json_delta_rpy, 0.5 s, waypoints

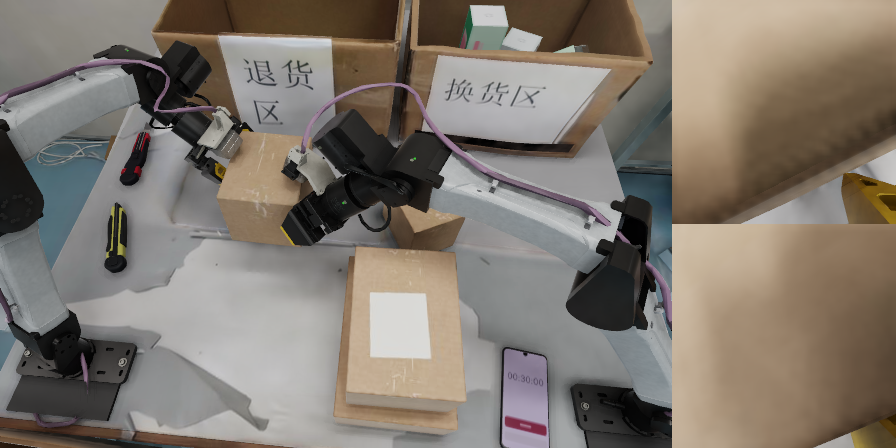R 215 86 178, -2 70 -72, 82 -40 -41, 57. L 335 209 166, -18 -71 -69, -88 42 -21, 56. Camera -115 -19 739, 51 7 -86, 9 -100 -3

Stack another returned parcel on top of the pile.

{"right": {"position": {"x": 7.6, "y": -8.1, "z": 62.2}, "rotation": {"roll": 4.8, "pitch": -4.1, "yaw": -8.8}, "grip": 0.59}, "left": {"position": {"x": -42.7, "y": -29.6, "z": 63.4}, "rotation": {"roll": -5.7, "pitch": 2.6, "yaw": -4.5}}}
